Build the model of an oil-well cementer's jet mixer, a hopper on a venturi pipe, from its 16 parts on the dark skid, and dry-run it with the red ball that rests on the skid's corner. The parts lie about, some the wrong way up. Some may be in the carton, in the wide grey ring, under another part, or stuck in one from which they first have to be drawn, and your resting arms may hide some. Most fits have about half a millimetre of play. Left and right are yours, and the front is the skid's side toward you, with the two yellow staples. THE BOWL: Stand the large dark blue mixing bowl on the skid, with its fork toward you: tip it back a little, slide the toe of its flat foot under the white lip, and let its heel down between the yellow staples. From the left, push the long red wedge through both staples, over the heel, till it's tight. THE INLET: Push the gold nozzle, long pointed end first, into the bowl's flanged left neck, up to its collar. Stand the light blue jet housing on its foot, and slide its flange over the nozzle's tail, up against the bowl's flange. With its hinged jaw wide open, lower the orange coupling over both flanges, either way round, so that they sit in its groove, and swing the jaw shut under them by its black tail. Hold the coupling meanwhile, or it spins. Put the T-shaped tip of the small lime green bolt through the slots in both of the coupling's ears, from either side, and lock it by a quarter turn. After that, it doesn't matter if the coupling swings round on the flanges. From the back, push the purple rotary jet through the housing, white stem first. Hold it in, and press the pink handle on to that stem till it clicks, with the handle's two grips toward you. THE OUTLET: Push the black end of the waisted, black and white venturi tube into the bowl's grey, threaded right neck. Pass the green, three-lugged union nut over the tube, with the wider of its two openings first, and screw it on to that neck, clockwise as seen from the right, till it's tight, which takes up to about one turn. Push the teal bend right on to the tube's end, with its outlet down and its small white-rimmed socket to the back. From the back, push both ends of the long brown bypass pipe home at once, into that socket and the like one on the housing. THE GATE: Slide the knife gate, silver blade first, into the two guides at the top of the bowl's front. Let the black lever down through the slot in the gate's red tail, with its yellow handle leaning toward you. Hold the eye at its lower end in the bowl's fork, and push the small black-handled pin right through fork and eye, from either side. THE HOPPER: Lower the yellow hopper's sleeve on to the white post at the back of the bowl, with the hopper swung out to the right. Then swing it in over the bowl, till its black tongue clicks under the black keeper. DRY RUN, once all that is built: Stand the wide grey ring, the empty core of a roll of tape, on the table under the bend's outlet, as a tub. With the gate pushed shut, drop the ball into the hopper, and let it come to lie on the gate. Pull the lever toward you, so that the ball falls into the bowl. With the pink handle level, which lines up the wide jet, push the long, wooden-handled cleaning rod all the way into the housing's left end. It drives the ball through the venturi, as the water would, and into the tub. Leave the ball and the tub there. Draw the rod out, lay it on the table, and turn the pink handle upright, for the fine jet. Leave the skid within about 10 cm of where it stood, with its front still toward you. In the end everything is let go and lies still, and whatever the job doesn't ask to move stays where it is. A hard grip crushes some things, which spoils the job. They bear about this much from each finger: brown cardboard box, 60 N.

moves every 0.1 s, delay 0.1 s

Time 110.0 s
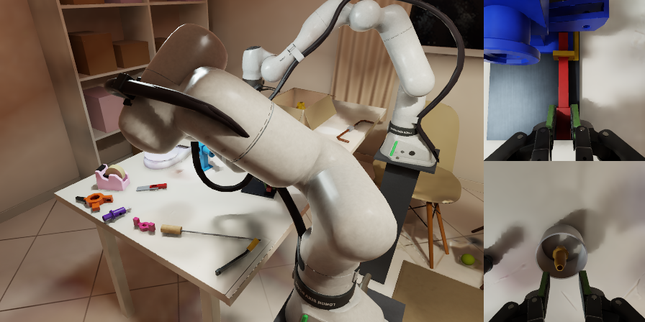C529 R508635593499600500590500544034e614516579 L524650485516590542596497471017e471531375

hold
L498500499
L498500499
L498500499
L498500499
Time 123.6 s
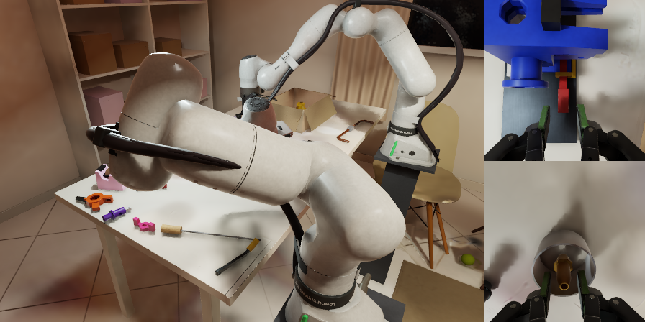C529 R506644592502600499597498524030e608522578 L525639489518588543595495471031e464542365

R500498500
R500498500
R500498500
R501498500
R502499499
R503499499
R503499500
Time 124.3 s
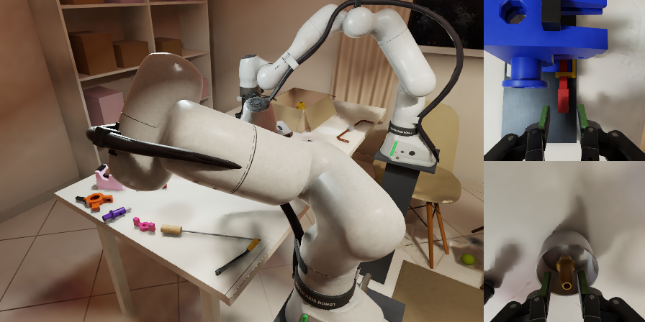C529 R506644592501600499597499525030e609522578 L525639489518588543595495471031e464542365

R503500500
hold
hold
hold
hold
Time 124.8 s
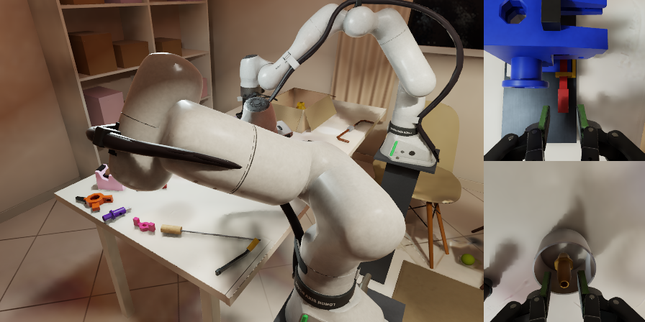C529 R506644592501600499597499525030e609521578 L525639489518588543595495471031e464542365

hold
R499504501
R499508500
R499510500500501501500
R499512500
R499513500
R498512500
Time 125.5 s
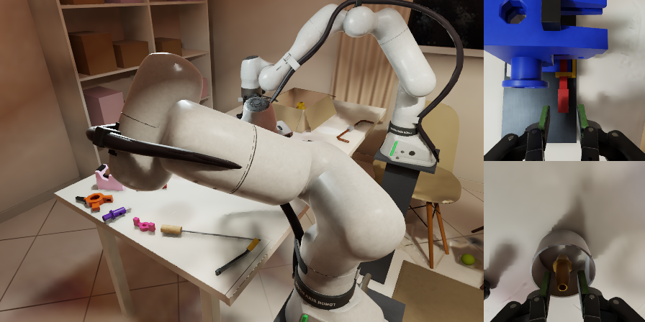C529 R507645592501600499597500525030e609521578 L525639489518588543595495471031e464542365

R497513499
R496514499
R495513499
R495511500
R495509500
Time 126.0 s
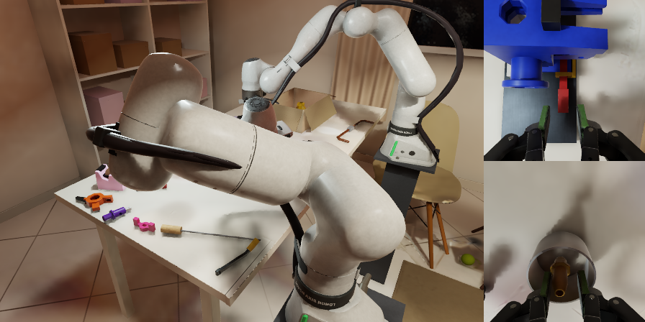C529 R508647592500600499597500525030e609521578 L525639489518588543595495471031e464542365

R495508500
R495507500
R495506500
R495504500
R495502500
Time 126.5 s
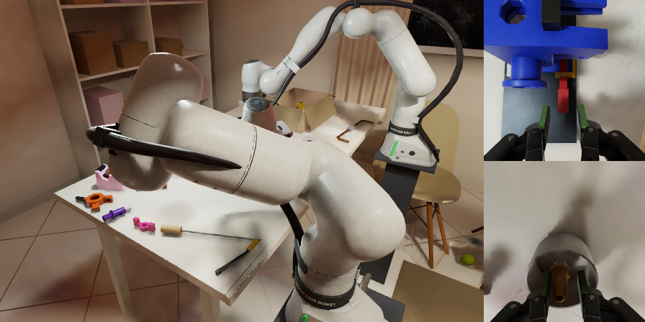C529 R508649592500600499597500525030e608522579 L525639489518588543595495471031e464542365

R495500500
R497500500
hold
hold
hold
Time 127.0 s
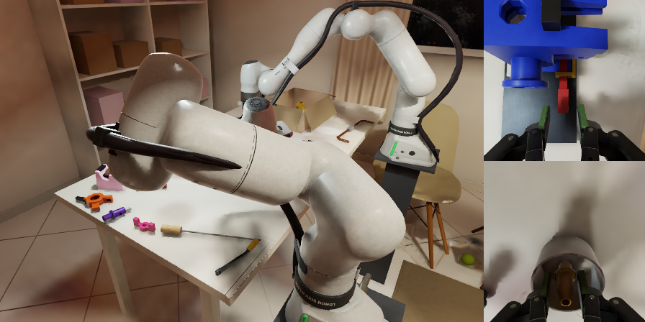C529 R506650592500600499597501524030e607524579 L525639489518588543595495471031e464542365

R502499500
R502499501
R502499501
R502499501
R502499501
R502499500
R502499500
R502499500
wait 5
R501499500500500500470
R501499500500500500470
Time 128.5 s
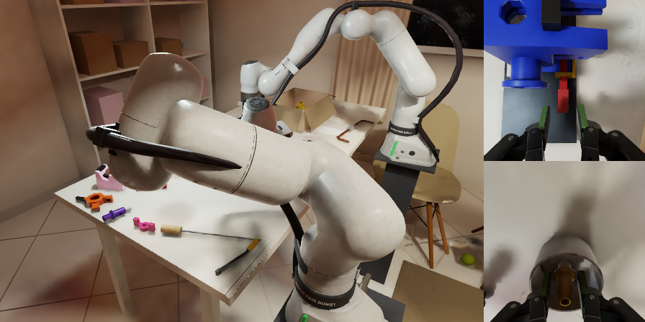C529 R506650592500600499597500524030e607524579 L525639490518588544595495471031e464542365

R501499500500500500472
R501499500500500500481
R501499500500500500481
R501499500500500500482
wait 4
R501495500
R501490500
R501475500
R501463500
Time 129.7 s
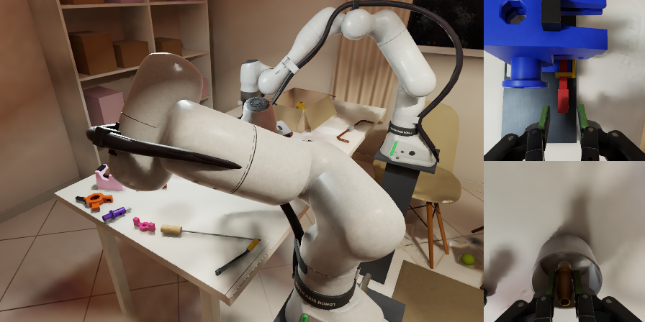C529 R506648592501600499597500524019e608522578 L525639490518588544595495471031e464542365

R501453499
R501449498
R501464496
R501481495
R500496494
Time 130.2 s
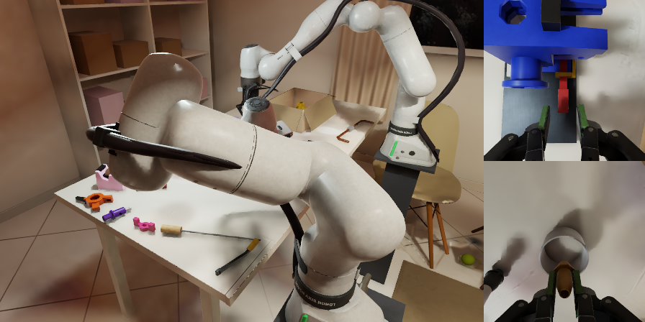C529 R506633594501600501597499524018e613516577 L525639489518588544595495471031e464542365

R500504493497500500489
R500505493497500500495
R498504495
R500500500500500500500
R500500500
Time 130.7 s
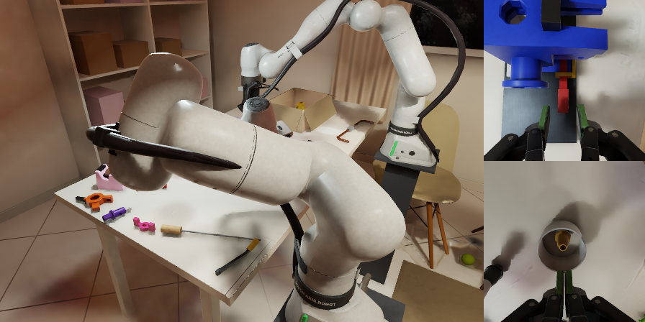C529 R507632592501600500597499523001e613515576 L525639490518588544595495471031e464542365

hold
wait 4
R498503505500500500530
R497506509500500501530
R496509513500500501528
R495513516501500501519
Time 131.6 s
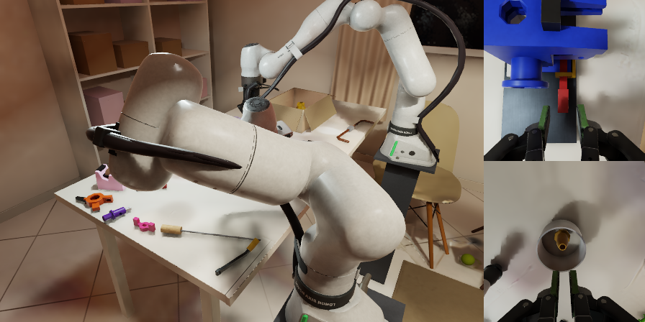C529 R508632592501600500597499523011e613515576 L525639490518588544595495471031e464542365

R493515519501500502511
R491516520
R491517516
R491519513
R491519510
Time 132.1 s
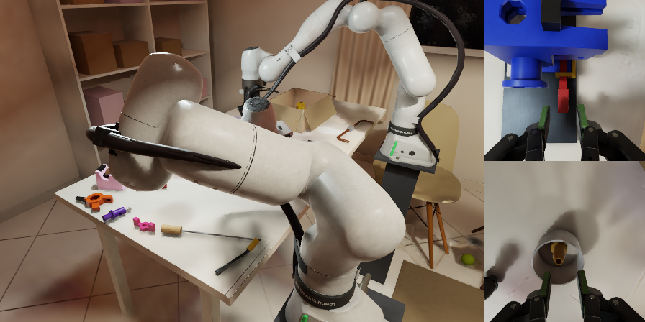C529 R508636595502600500597499522030e612517578 L525639490518588544595495471031e464542365

R491520508
R491518508
R491516509
R491514509
R491513509
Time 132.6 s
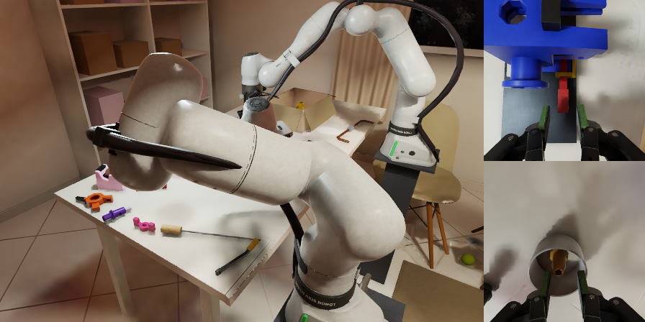C529 R508642596501600499598499522030e610520579 L525639490518588544595495471031e464542365

R491513509
R491513509
R491510509
R491510509
R491511509
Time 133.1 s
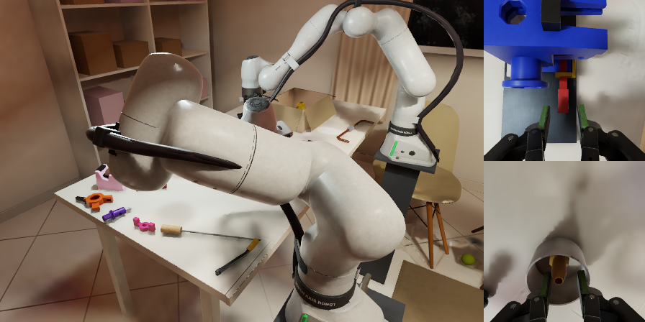C529 R508645596501600499598499522030e609521579 L525639490518588544595495471031e464542365

R492509509
R492508509
R492505509
R492504509
R492503509
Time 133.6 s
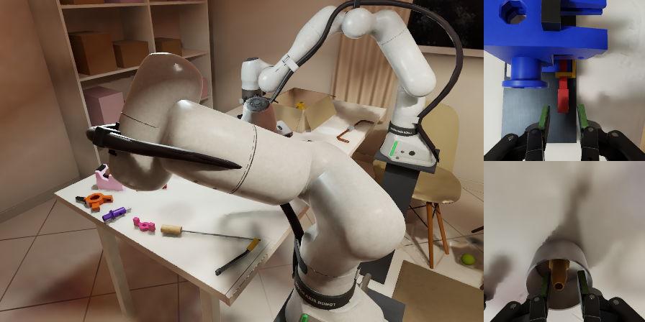C529 R508647596501600499598499522030e608522579 L525639490518588544595495471031e464542365

R492503509
R493504507
R495503505
R497502502
hold
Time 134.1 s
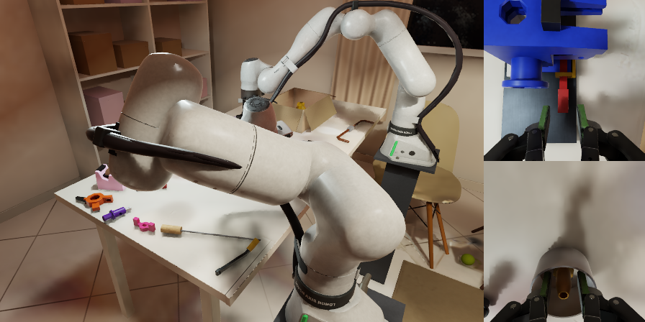C529 R506648598500600500597500523030e608523580 L525639490518588544595495471031e464542365

hold
hold
hold
hold
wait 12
R501499499500500500470
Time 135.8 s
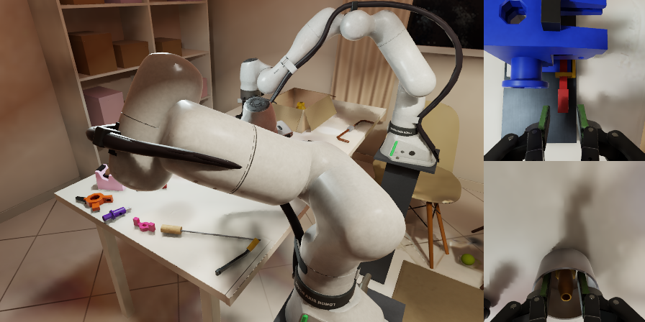C529 R506648598500600500597500523030e607524580 L525639490518588544595495471031e464542365

R501499499500500500470
R501499499500500500472
R501499499500500500481
R501499499500500500481
R501499500500500500481
R501499500
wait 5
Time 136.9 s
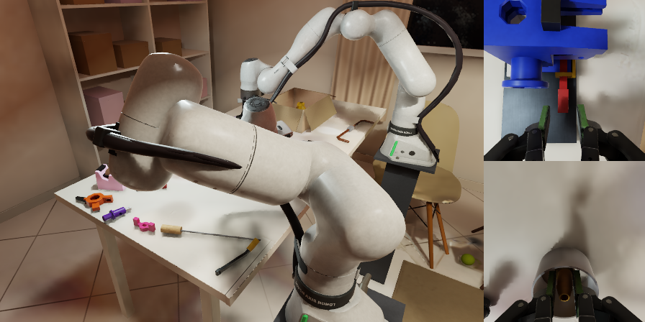C529 R506648598500600500597500524019e608523579 L525639489518588544595495471031e464542365

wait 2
R500496500
R500491500
R500481500
R501472500
R503465499
R504462498
R505461497
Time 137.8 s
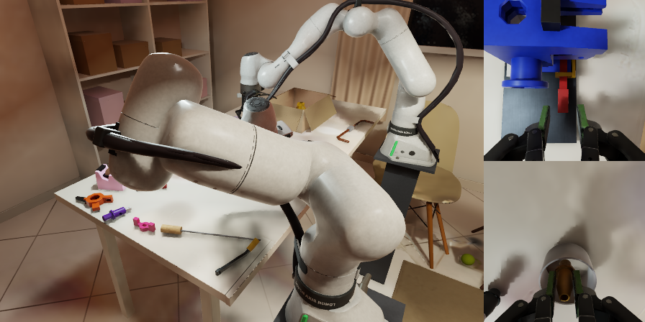C529 R505642599498600501597501524019e609521579 L525639489518588544595495471031e464542365

R505462496
R505474495498500498490
R504486495497500498490
R503496494497500498490
R502502494497500498490
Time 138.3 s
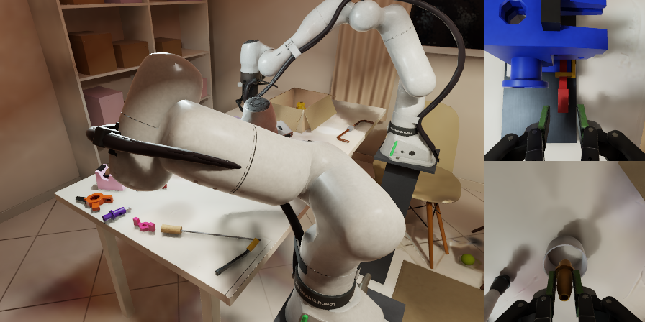C529 R505629599499600503597501523019e614515577 L525639489518588544595495471031e464542365

R502503494497500498490
R501502494497500499490
R500501495
R499501496
R499501498
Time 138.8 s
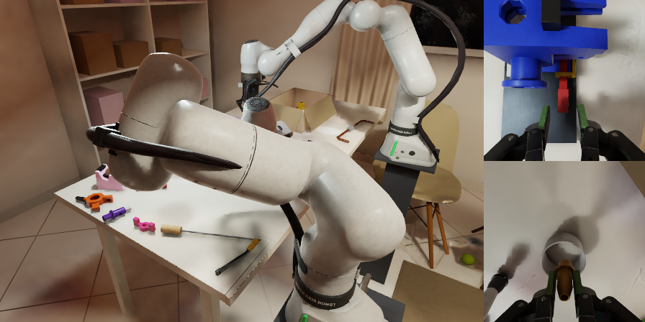C529 R506629598500600501597500523019e614515577 L525639489518588544595495471031e464542365

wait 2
R498501501
R498501501
R498501501
R498501501
R498501501
R498501501
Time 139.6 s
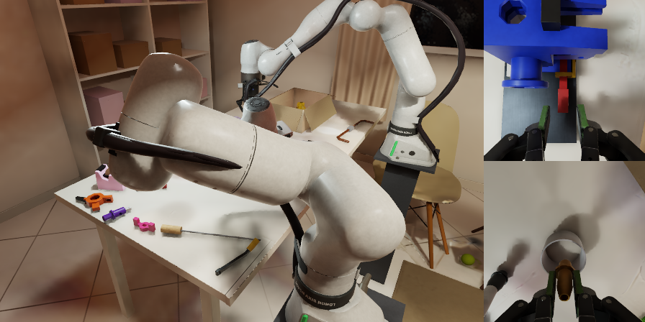C529 R506629598500600500597500523019e614515577 L525639489518588544595495471031e464542365

R498500501
R498500501
hold
hold
hold
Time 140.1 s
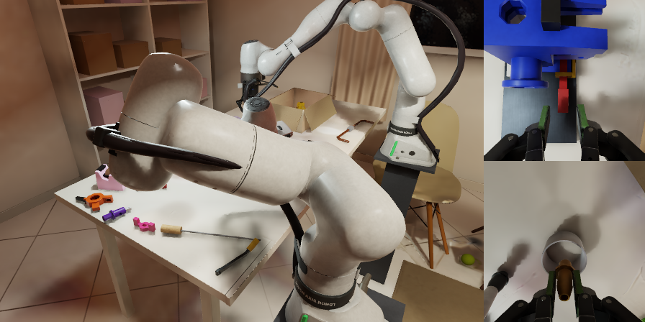C529 R506629598500600500597500523019e613516578 L525639489518588544595495471031e464542365

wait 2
R505494486495500499490 L501485500499497500500
R509489472489500499490 L501470501499495500500
R513484462486500498490 L502458501497492501500
R517480459484500498490 L500452499496490502500
R520477458484500498490 L500451497494489504500
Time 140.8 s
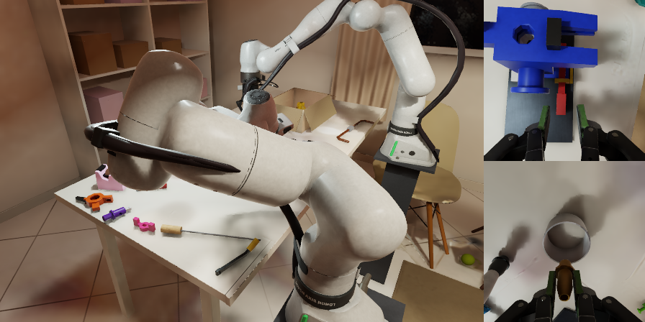C529 R506629592501600491597501523019e614515578 L526633491519587545596493472031e465541364

R522477458484501498490 L499453495494489505500
R524477458485501498490 L499454495493489505500
R526478457485501498490 L499455495493488505500
R527479458485501498490 L499456495493488504500
R528480458485501498490 L499455496493488504500
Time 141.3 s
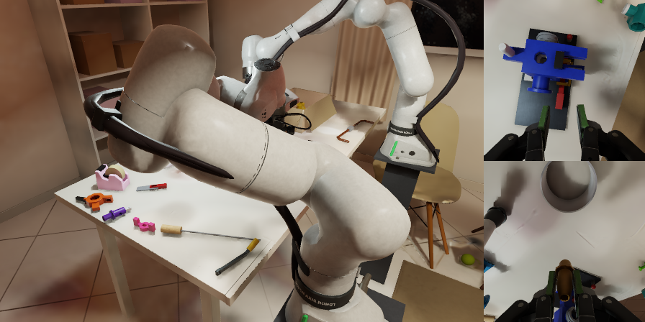C529 R510621573503594467597505522019e618512579 L527613492512589543599494484031e469531360

R528481458484501498490 L499454498494488504500
R528481459485501498490 L498453500494488504500
R528482459485501497490 L498452501494488504500
R528482459485501497490 L498451502494488504500
R528482460486501497490 L499451502494488503500
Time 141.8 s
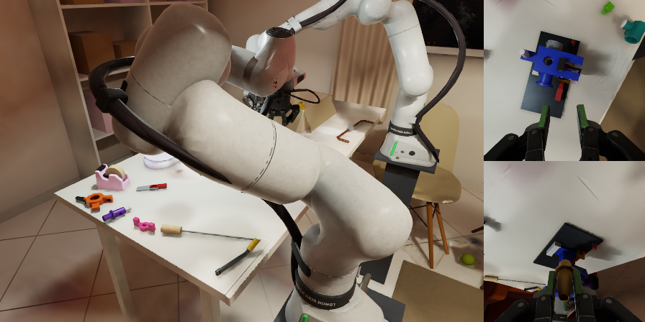C529 R515613556504584447597508521019e621509579 L528596491506591540600496495031e474524358

R528482461486502497490 L510464510495488503500
R528483461486502497490 L521477518495487504500e534463531
R528483462486502497490 L531488524494487504500e540460542
R528484461486502497490 L526493521495490504500
R528484461485502497490 L515494516496493505500
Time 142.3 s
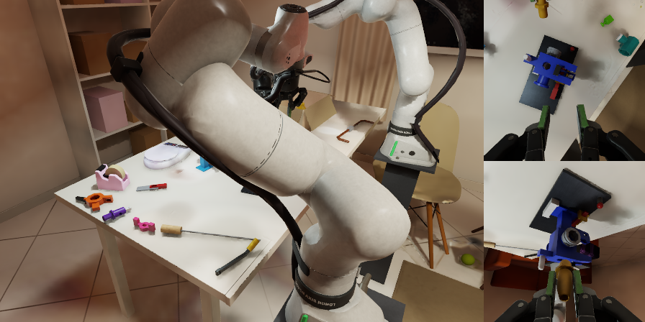C529 R521606539506570429598511519019e624507578 L533585494501593537600496507031e479517362

R527485462486502496490 L504495510497495504500
R527486462486502496490 L498496506497496502500
R527486463486502496490 L498497504497496500500
R526487465487502496490 L499497503498497499500
R523492476492502497490 L501498502498497500500
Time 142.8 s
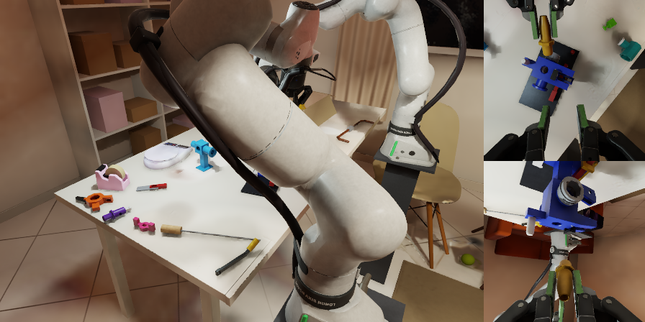C529 R525599524507554416598512517019e625506578 L535585497496593536599500510031e485511367

R521494481494502497490 L503498501
R520495484495502497490 L503499501
R520496485495502496490
R519498487496502496490
R517499490497502497490
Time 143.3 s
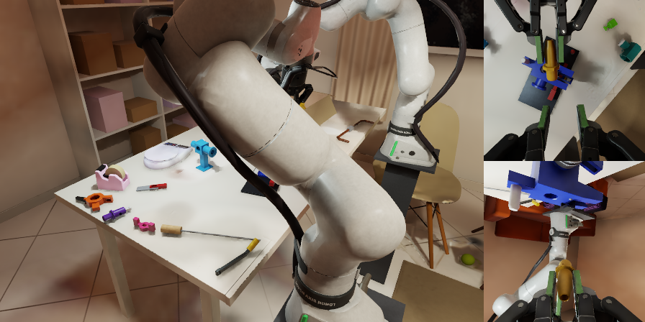C529 R529595514508541409598513515019e626505577 L536584498496594534599500513031e486511369

R516500493498502497490
R515501494499502497490
R515501495500501497490
R515502495500501497490
R515502495500502497490
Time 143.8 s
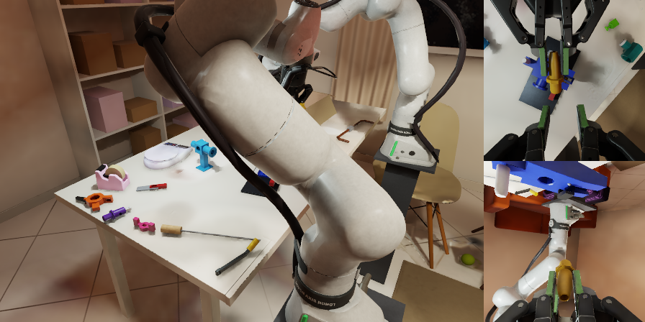C529 R531593509509536407598514514019e626505577 L536584498495594534599501513031e486510369

R514503498501502497490
R513505500501502496490
R513505503502502497490
R512505503503502497490
R512505503503502497490
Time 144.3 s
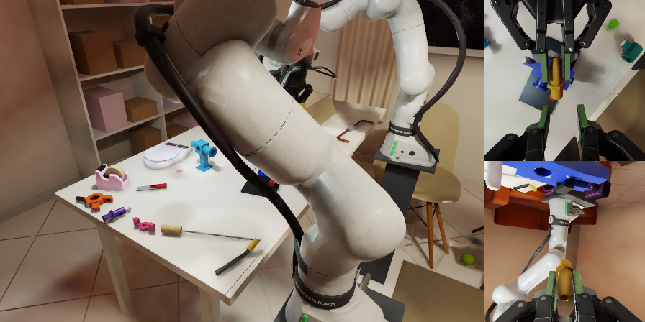C529 R531592508509533406598514514019e626505577 L536584498495594534599501513031e486510369

R512505503503502497490
R510505503503502497490
R507504502503501498490
R503502502502501498490
R499502501
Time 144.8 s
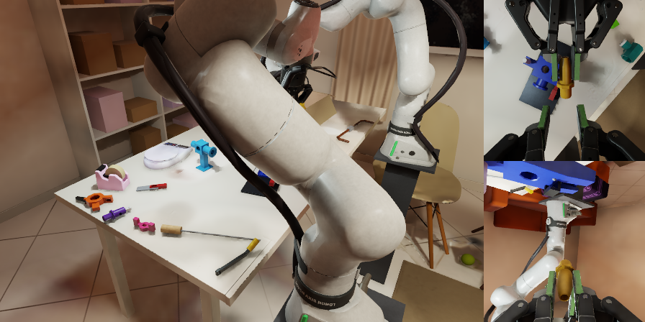C529 R535593508509535407598512514019e628503576 L535584498495594534599500513031e486510369

R497502501
R496502501
R496502501
R497502500
R498502499
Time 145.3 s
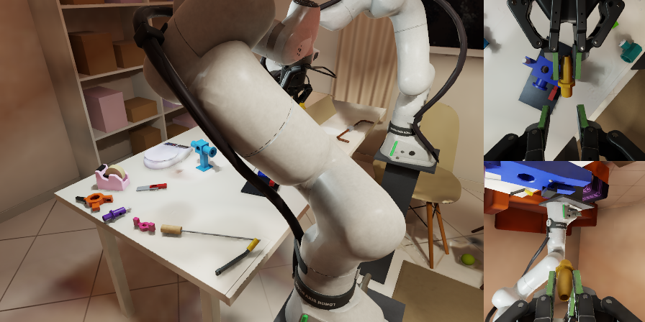C529 R535593509508535407599511513019e629503576 L536584498496594534599500513031e486511369

R498501499
R498501498
R498501498
R498501498
R498501499
R498501499
R498500500
hold
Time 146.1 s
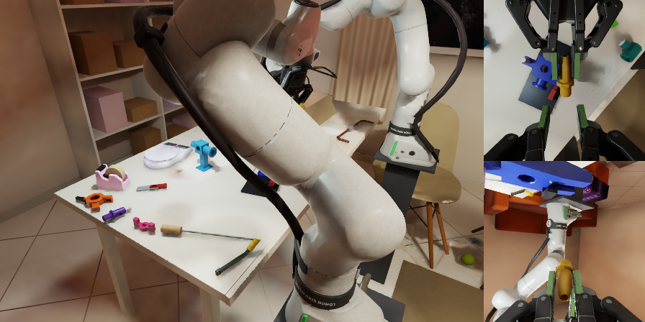C529 R535593508508536407599511513019e629503576 L536584498496594534599500513031e486511368

hold
hold
hold
hold
hold
